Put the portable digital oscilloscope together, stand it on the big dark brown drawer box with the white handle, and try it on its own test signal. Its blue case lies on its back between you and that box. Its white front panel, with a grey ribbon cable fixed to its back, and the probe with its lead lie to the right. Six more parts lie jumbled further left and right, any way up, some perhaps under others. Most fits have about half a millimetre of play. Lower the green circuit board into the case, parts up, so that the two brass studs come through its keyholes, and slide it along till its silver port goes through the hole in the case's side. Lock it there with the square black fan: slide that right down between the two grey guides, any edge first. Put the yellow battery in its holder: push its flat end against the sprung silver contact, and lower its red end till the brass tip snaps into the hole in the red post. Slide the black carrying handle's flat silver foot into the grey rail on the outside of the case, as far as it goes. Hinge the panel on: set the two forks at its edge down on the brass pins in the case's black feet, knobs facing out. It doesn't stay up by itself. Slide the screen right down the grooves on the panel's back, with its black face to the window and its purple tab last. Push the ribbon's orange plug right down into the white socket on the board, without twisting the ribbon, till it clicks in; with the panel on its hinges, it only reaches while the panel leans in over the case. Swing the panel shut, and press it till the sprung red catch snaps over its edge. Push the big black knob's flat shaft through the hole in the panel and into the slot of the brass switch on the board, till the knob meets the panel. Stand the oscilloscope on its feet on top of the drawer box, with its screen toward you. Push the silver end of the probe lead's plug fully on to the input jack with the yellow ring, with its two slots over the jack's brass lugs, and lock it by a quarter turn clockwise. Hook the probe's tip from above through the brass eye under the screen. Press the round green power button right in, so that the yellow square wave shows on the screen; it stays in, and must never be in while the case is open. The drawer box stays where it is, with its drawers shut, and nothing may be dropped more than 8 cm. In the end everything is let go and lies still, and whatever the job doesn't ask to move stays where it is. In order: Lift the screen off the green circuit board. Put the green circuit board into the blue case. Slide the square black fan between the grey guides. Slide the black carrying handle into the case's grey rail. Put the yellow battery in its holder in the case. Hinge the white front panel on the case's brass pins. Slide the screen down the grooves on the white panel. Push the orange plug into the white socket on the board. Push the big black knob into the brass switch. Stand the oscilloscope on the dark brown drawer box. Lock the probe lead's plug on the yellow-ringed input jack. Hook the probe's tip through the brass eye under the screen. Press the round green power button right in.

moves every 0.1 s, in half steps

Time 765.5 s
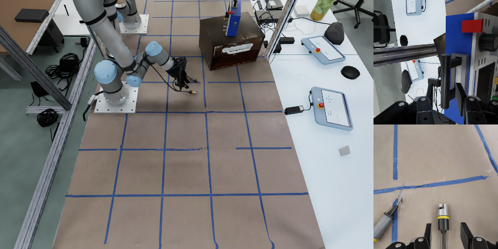C561 R498735445557582491485500401040 L559646534569571489429570510032

L426360445
L430358440
L429356438
L429356436
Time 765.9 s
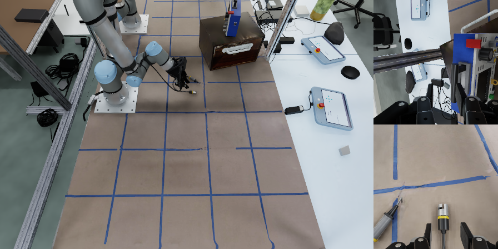C561 R498735445557582491485500401040 L551630527569571489430570510032

L429356436
L446388452
L462422468
L477456483
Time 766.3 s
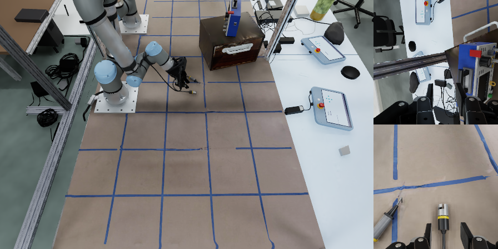C561 R498735445557582491485500401040 L544616521570571489430570510032

L489478492
L495488497
L498494500
hold
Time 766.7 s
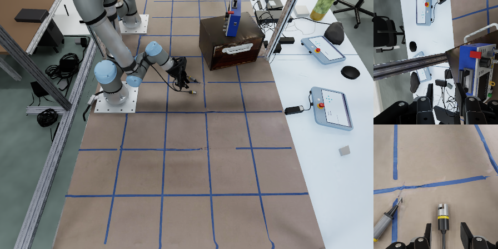C561 R498735445557582491485500401040 L543613520570571489430570510032

hold
L502504502
L502504502
L502504502
L502504502
hold
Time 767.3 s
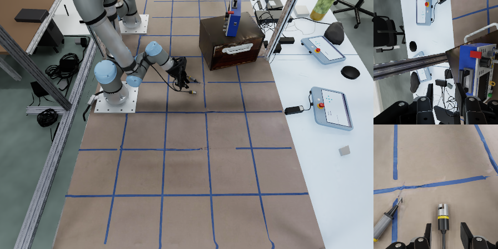C561 R498735445557582491485500401040 L543614520570571489430570510032

L501508496
L504526485494496501500
L505556467488494504500
L508594446479488507500
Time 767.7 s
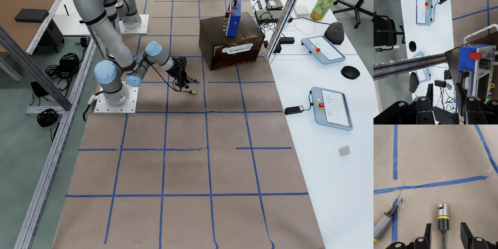C561 R498735445557582491485500401040 L544617519570571489429570508032

L506634424470484513500
L501672405462478516500
L493708392454472519500
L481738381451468524500
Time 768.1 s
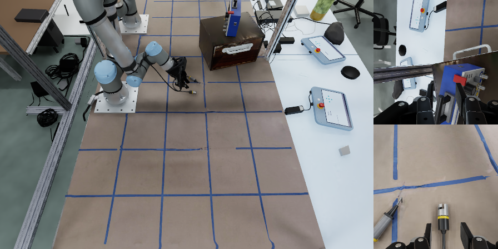C561 R498735445557582491485500401040 L545636509566573484425566492032

L479690408460474518500
L467706406459472521500
L451722407455468525500
L432752402450464530500
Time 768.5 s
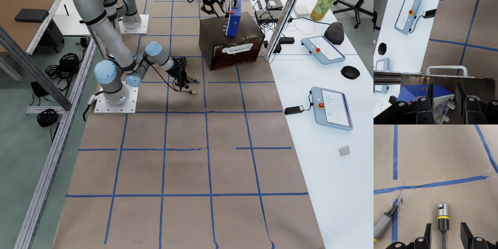C561 R498735445557582491485500401040 L541661497562576478422556471032

L439704421459470525500
L423716425458468527500
L408722430458466529500
L390738434457462533500
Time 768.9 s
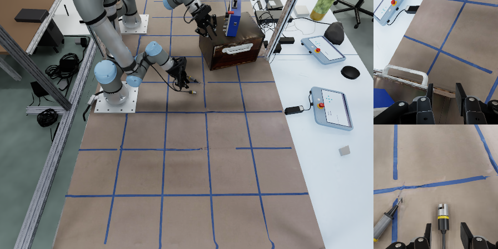C561 R498735445557582491485500401040 L533688488557578473422539451032

L409688450466470528500
L398686456466468528500
L391680465468468529500
L382680470466466530500
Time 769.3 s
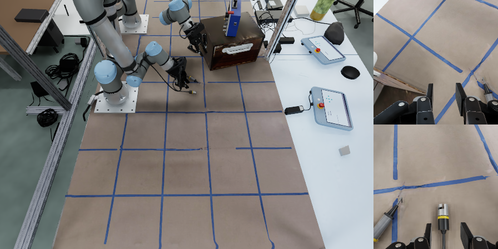C561 R498735445557582491485500401040 L521712482551580468426522436032

L379672477468466529500
L386652484472470529500
L403624489477474524500
L426590494485482519500
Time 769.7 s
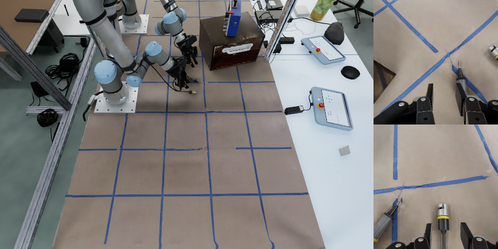C561 R498735445557582491485500401040 L508731480546581465434505425032

L451558496490488512500
L471532497495492507500
L483516497
L491508495
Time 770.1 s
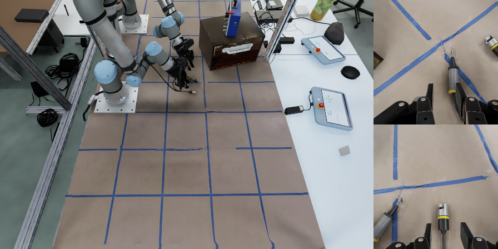C561 R498735445557582491485500401040 L503736480544582464437500423032

L495504497
L497502496
hold
hold
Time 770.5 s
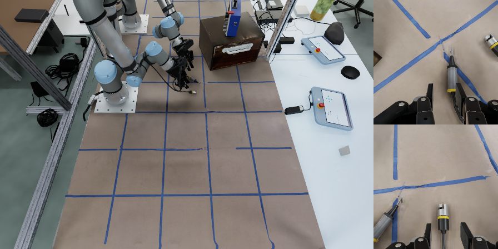C561 R498735445557582491485500401040 L503736480544582464437500422032

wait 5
R502506500500500500492 L501506496
R506514499500502500492 L503512491
R508520499500502500492 L502518488
R510524498 L504522485
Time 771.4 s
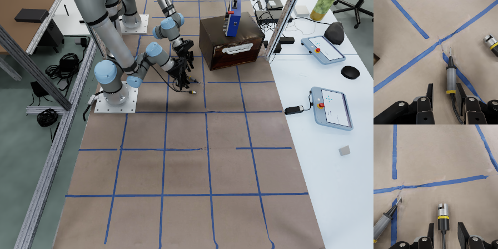C561 R498737445557582491484500401032 L503737479544582464437500422032

R510526498 L503524483
R510526498 L503524483
R512526498 L503524481
R512528498 L505524481
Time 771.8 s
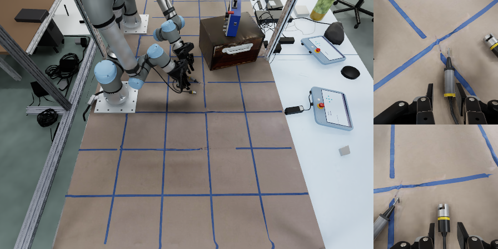C561 R499740445557582491484500401031 L503740477544582464437500422032

R512528498 L505524481
R510526498 L505524481500502500500
R510522498 L503522481
R508520499 L503522483
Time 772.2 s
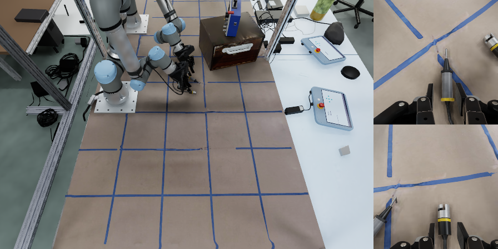C561 R501743445557582491484500401031 L504743475544582464437500422032

R508516499 L502518486
R506516499 L502518488
R506514499 L502516489
R504512499 L503514491
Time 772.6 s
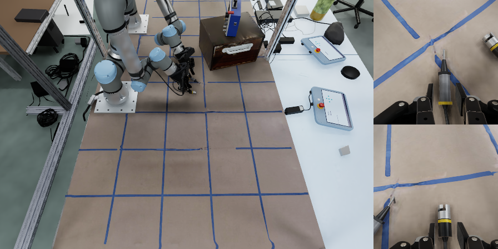C561 R501745445557582491484500401031 L504745473544582464436500423032

R504510499 L503512493
R504510499 L503510495
R504510499 L501510496
R506510499 L501510496
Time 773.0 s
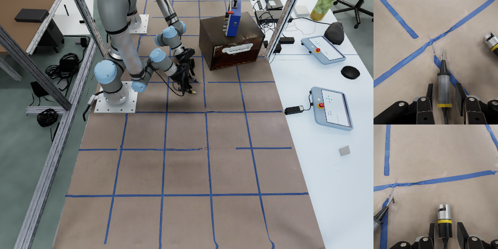C561 R502746444557582491484500401031 L505747473544582464436500423032

R506510499 L502510498
R506510499 L502510498
R504508499 L502508498
R504508499 L502508498
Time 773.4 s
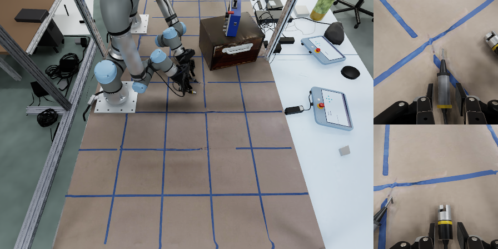C561 R502747444557582491484500401031 L505748472544582464436500423032

R502508500 L502508498
R502506500 L502506498
R502506500 L502506498
R504506499 L502506498
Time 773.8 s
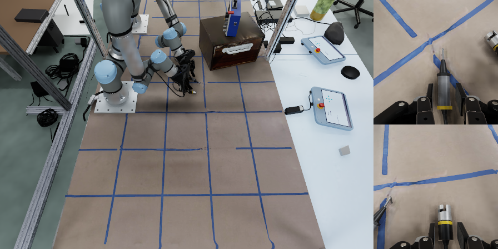C561 R503748444557582491484500401031 L505749472544582464436500423032

R504506499 L502506498
R504508499 L502508498
R504508499 L502508498
R502508500 L502508500
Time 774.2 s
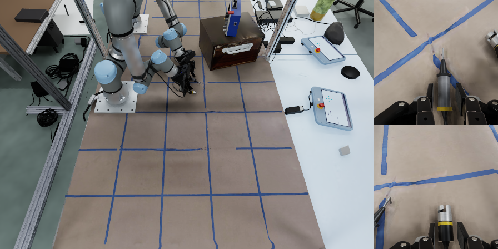C561 R503749444557582491484500401031 L505749472544582464436500423032

R502508500 L502508500
R502508500 L502508500
R504506499 L502506500
R504504499 L502504500
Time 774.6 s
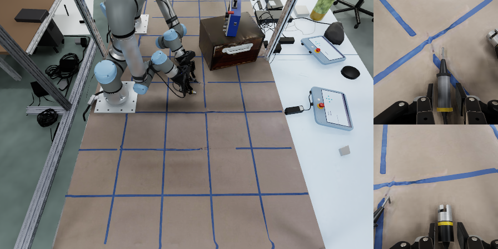C561 R503749444557582491484500401031 L506750472544582464436500423032

R502504500
hold
hold
hold
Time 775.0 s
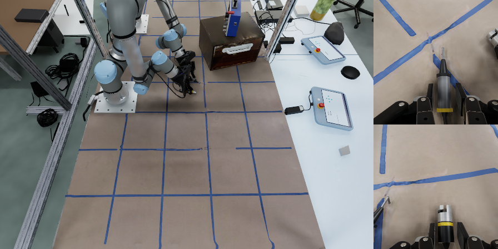C561 R503750444557582491484500401031 L506751472544582464436500423032

hold
hold
hold
R500498500500500500469 L500500500500500500469
R500498500500500500469 L500500500500500500469
